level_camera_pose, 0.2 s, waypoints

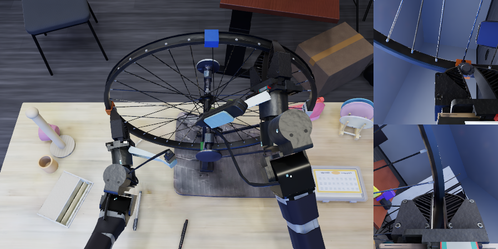R 160 486 448, 0 -30 95, 41 -87 -27, 17. L -219 749 445, -17 -23 96, 0 97 23, 28. Camera 1117, -2 88 48, 100 3 0
R540622362500470595541413473017 L445687361483477596500597523028

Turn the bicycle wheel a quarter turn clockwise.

R541622362501470595542414473014 L445687359483493598499600507022
